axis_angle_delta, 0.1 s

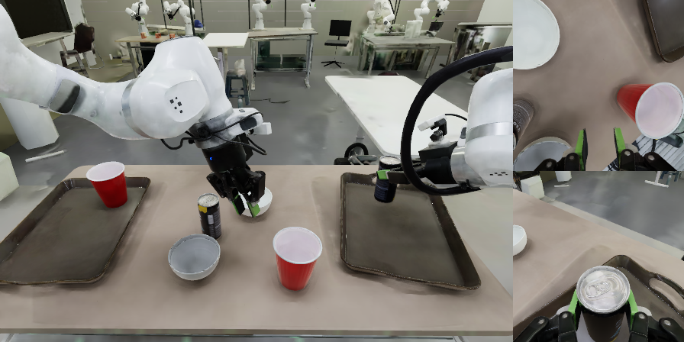R 520 -396 145, 69 50 -53, 59 -81 0, 52. L 360 -34 152, -8 -30 -95, -50 -81 30, 32. Camera -107 -62 551, 84 1 -54, 1 -100 0

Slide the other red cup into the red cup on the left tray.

right position: -0.4 -1.7 -0.2; rotation: 0.63 -0.77 -0.11 3.9; gripper: 1.3
left position: -1.1 -2.4 -0.2; rotation: -0.66 -0.39 0.64 0.2; gripper: 3.2
